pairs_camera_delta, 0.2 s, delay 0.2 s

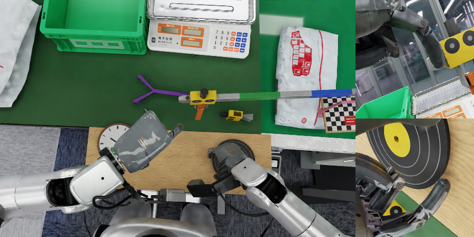R 110 143 870, 6 39 92, -24 -89 39, 52, tips 73 124 118, 69 156 133, 26 100 80, 22 99 84, 8 124 87. L -23 40 633, 33 -34 88, -67 58 47, 66, tips 47 -114 134, 25 -156 151, -11 -109 87, -17 -112 85, -26 -133 88. Camera 908, 0 -20 -98

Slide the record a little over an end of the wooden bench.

R: position x=-3 y=+0 z=+3 rotation rx=+0.1 ry=-0.2 rz=-0.1 grip=+4 thumb thumb_x=+0 thumb_y=+0 thumb_z=+0 index index_x=+0 index_y=-1 index_z=+0 ring ring_x=+0 ring_y=+0 ring_z=+0 | L: position x=+0 y=+0 z=+0 rotation rx=-0.1 ry=+0.0 rz=+0.0 grip=+3 thumb thumb_x=+0 thumb_y=-1 thumb_z=+0 index index_x=+0 index_y=+0 index_z=+0
